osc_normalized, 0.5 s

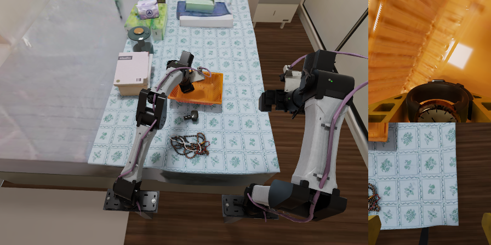R 266 -278 310, 45 0 -89, -1 -100 -1, 94. L 592 38 39, 47 -15 -87, -83 -39 -39, 48. Camera -138 14 843, 52 3 -85, 5 -100 0

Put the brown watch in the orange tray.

[0.000, 0.000, 0.000, 0.000, 0.000, 0.000, -1.00, -0.003, 0.000, 0.001, 0.000, 0.002, 0.001, 0.12]
